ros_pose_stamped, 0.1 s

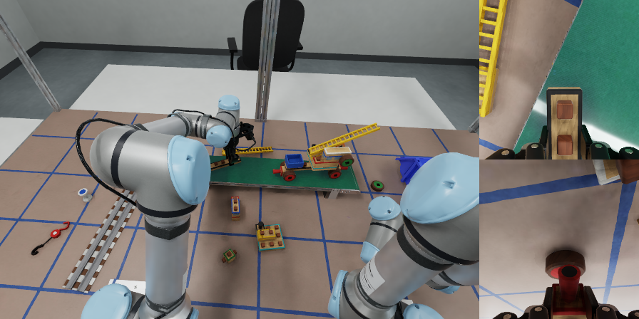R 254 -556 66, -12 -72 -69, 98 -17 1, 31. L 616 134 86, 0 0 -100, -90 -43 0, 32. Camera -110 57 897, 67 3 -74, 6 -100 1
right_pose: {position: {x: 0.2538, y: -0.5565, z: 0.0663}, orientation: {x: 0.705, y: 0.589, z: -0.300, w: 0.257}}
right_gripper: {position: 0.0312}
left_pose: {position: {x: 0.6158, y: 0.1339, z: 0.0861}, orientation: {x: -0.845, y: 0.534, z: 0.003, w: 0.001}}
left_gripper: {position: 0.0318}

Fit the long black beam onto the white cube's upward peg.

right_pose: {position: {x: 0.2540, y: -0.5566, z: 0.0663}, orientation: {x: 0.705, y: 0.589, z: -0.300, w: 0.257}}
right_gripper: {position: 0.0001}
left_pose: {position: {x: 0.6139, y: 0.1340, z: 0.1001}, orientation: {x: -0.845, y: 0.534, z: 0.005, w: 0.000}}
left_gripper: {position: 0.0000}
